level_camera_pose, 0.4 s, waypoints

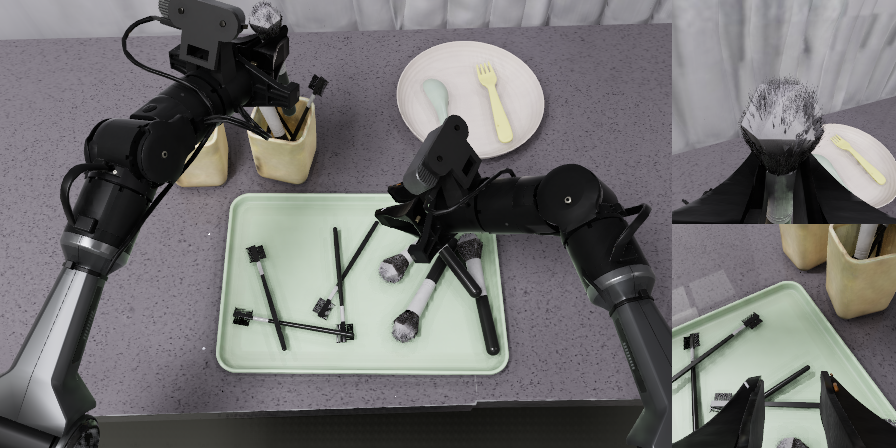R 58 688 395, -74 60 30, 46 11 88, 29. L -76 563 521, 46 30 84, 88 -10 -46, 18. Camera 857, -1 88 47, 100 1 0
R515672349426560530546511588029 L481641380546530584588490454018

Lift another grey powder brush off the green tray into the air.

R528689348468590530573503568029 L483648393540533586591498459001
